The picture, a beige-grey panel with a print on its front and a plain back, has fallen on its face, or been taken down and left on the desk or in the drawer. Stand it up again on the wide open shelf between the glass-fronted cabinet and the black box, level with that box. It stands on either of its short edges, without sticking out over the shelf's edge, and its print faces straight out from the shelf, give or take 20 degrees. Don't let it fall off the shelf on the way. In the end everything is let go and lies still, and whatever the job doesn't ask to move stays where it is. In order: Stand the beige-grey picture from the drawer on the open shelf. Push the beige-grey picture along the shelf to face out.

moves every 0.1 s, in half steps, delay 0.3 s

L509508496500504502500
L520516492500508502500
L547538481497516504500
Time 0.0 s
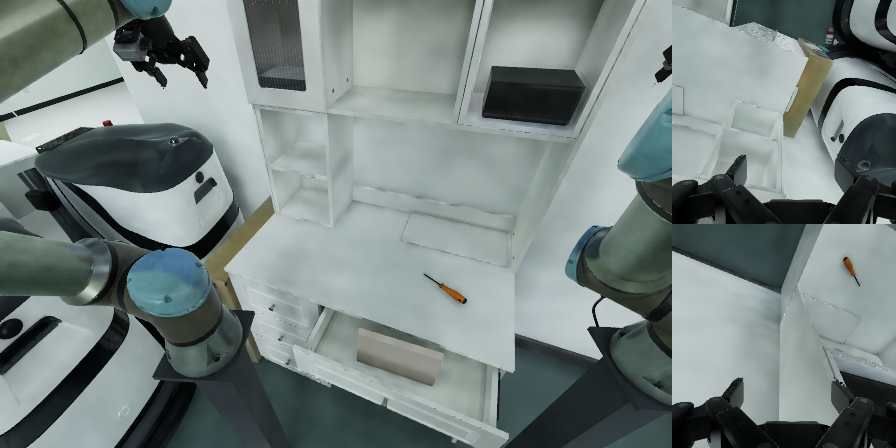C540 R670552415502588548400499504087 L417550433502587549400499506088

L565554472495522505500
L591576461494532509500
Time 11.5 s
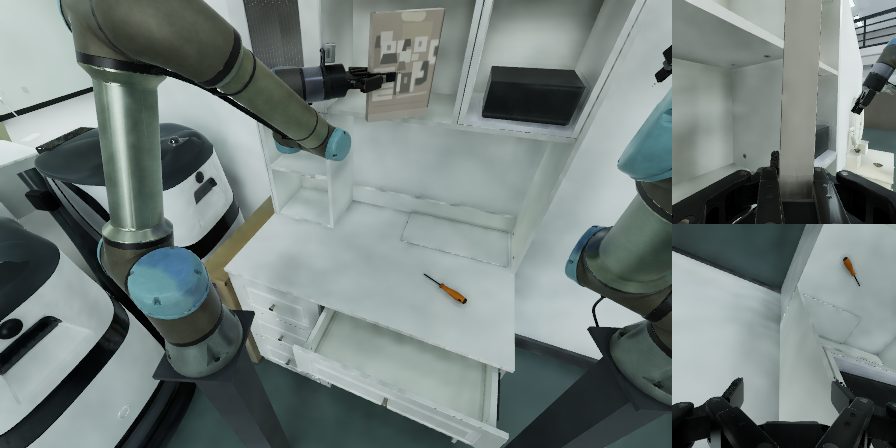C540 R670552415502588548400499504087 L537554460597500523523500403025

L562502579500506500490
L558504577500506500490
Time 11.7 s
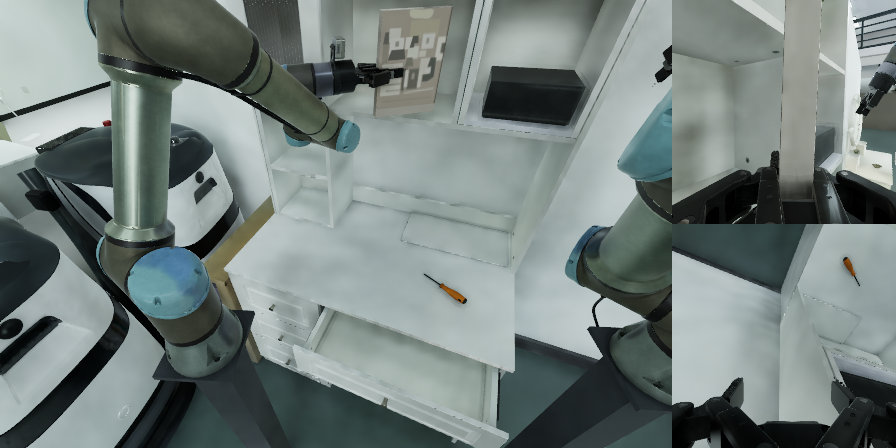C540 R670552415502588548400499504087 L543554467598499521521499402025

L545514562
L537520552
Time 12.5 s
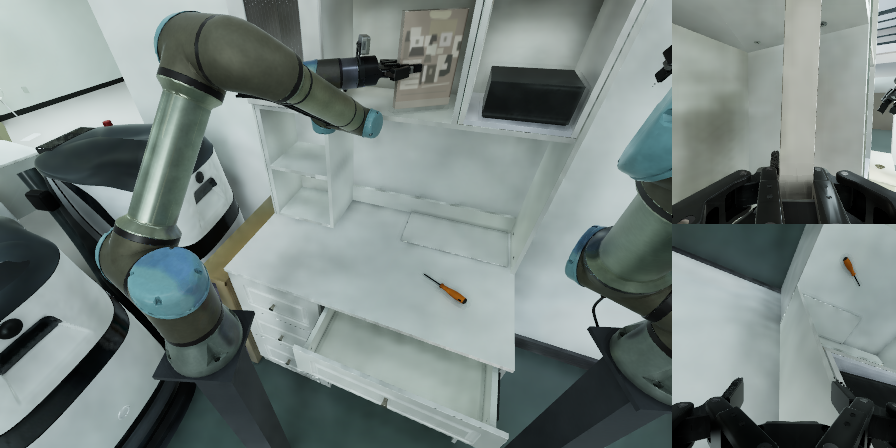C540 R670552415502588548400499504087 L559558488599499517517499401025

L500502500
L500504500
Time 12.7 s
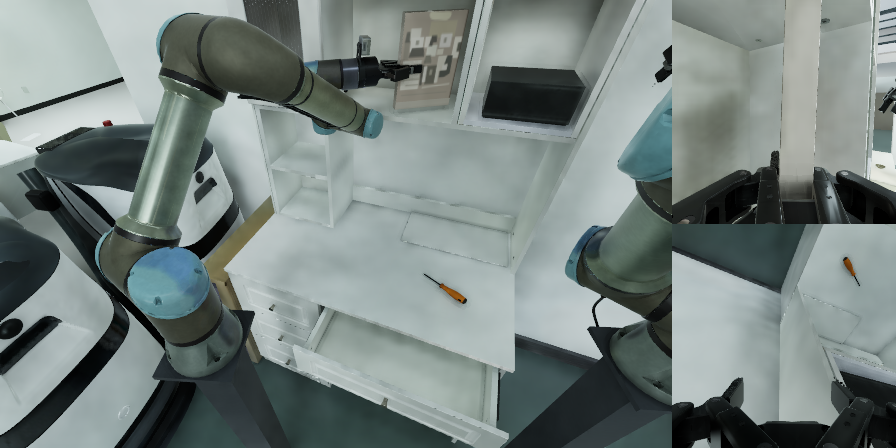C540 R670552415502588548400499504087 L559558489599499517517499401025

L500506500
L500508500
L500508500
L500508500
L498508500
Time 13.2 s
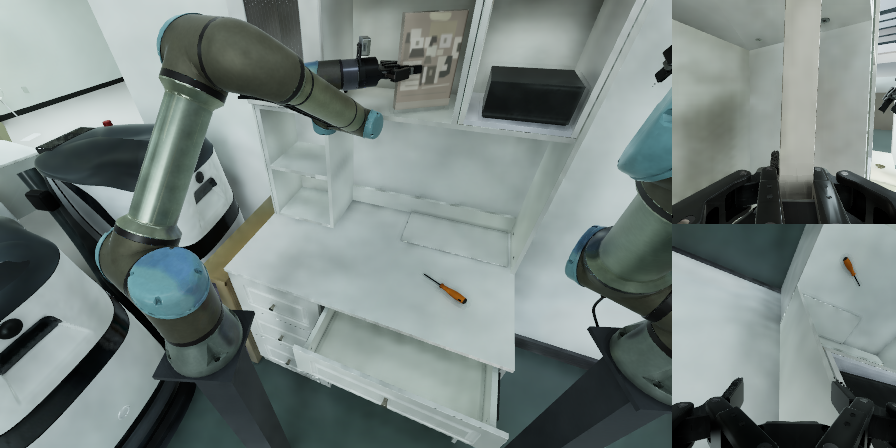C540 R670552415502588548400499504087 L559558489599499517517499401025

L498508500
L500506500
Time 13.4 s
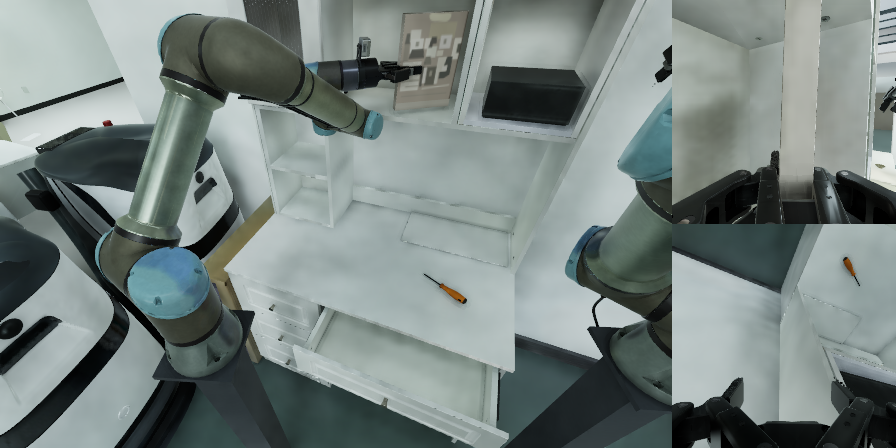C540 R670552415502588548400499504087 L559559489599499517517499401025

L500506500
L500508500
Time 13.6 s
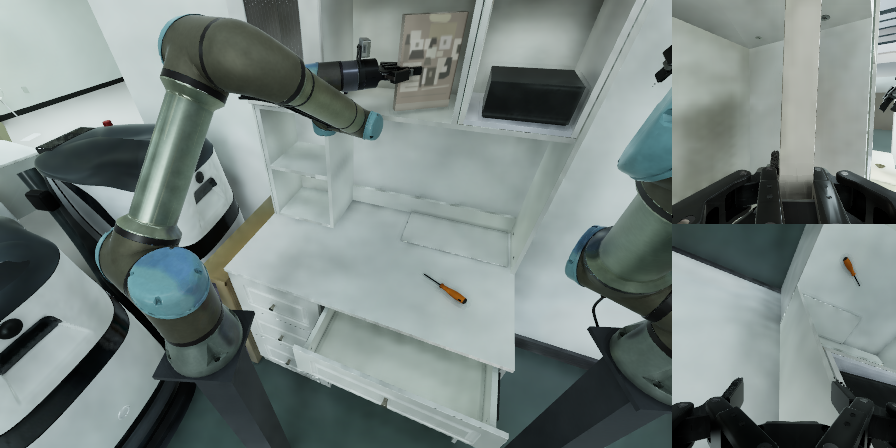C540 R670552415502588548400499504087 L559559489599499517517499401025

L500508500
L500508500
